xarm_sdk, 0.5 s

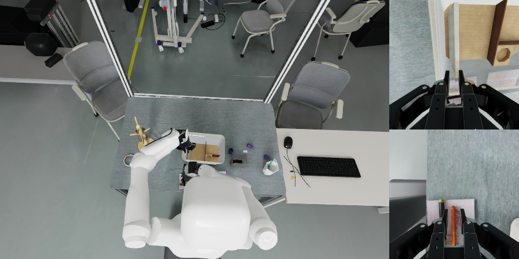R 303 81 68, 0 27 -96, 100 -1 0, 23. L 454 58 146, -7 -15 -99, -8 -98 16, 17. Camera -19 35 1291, 48 -2 -88, 0 -100 2
right.set_servo_cartesian([302.8, 80.6, 67.8, -179.7, -15.9, 89.5])
right.set_gripper_position(217)
left.set_servo_cartesian([453.9, 58.0, 146.4, 171.0, 3.4, -5.2])
left.set_gripper_position(167)

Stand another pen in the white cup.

right.set_servo_cartesian([303.3, 80.6, 67.8, -179.7, -15.9, 89.4])
right.set_gripper_position(229)
left.set_servo_cartesian([455.1, 82.7, 193.3, 171.0, 2.8, -5.3])
left.set_gripper_position(165)
